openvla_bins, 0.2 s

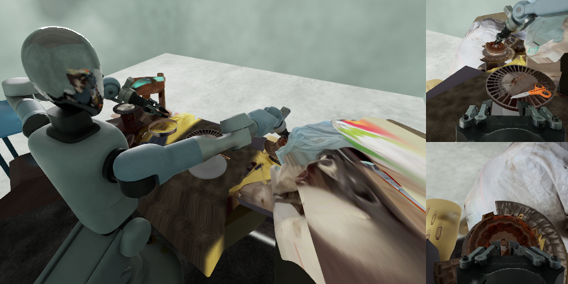R 425 -11 1339, 52 36 77, 63 46 -63, 14. L -236 -141 1225, 87 42 28, -2 58 -81, 42. Camera 841, 0 -81 -58

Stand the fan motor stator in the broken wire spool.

129 134 133 128 128 128 0 128 128 128 128 128 128 103
